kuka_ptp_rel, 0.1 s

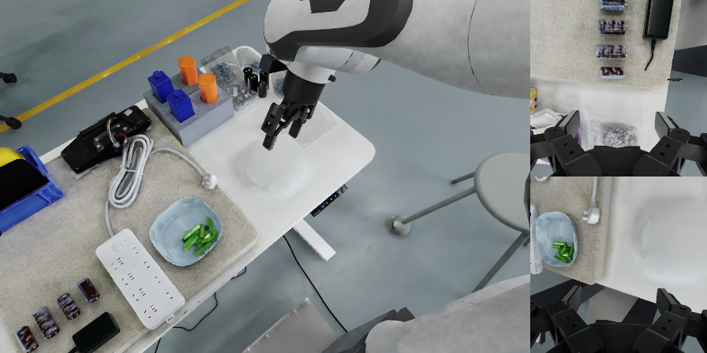R joints -12 -3 -2 -130 25 114 -83, 466 -286 201, -8 42 -91, 16 -89 -42, 85. L joints 6 -13 9 -141 1 129 52, 438 364 200, 1 -3 -100, -99 -13 -1, 85. Camera 143 0 781, 40 -30 -86, -59 -80 1

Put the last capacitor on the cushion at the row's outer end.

R: GRIP(85.0)
L: PTP_REL {A1 -0.13, A2 0.01, A3 0.06, A4 -0.02, A5 0.15, A6 -0.01, A7 -0.07}
